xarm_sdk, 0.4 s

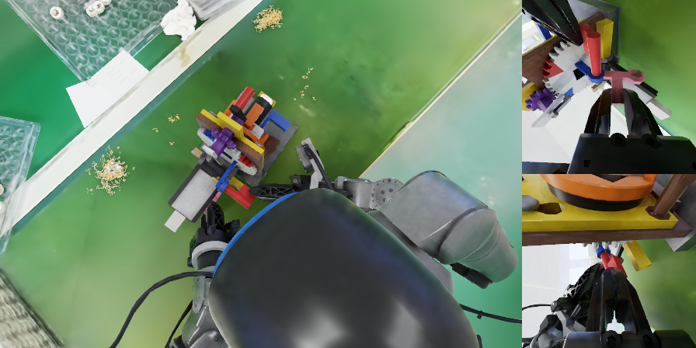R 168 -47 99, 75 63 -19, -15 -12 -98, 0. L 195 26 107, 64 -45 -62, -11 75 -65, 14. Camera 91 14 765, 14 -13 -98, -69 -72 0
right.set_servo_cartesian([167.8, -47.4, 99.1, -101.1, 0.3, -49.9])
right.set_gripper_position(0)
left.set_servo_cartesian([195.3, 26.3, 106.8, -133.9, 25.9, -147.5])
left.set_gripper_position(140)

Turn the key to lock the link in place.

right.set_servo_cartesian([170.7, -43.8, 88.1, -100.2, -0.4, -50.2])
left.set_servo_cartesian([195.3, 26.3, 106.8, -134.0, 25.8, -147.5])
left.set_gripper_position(0)
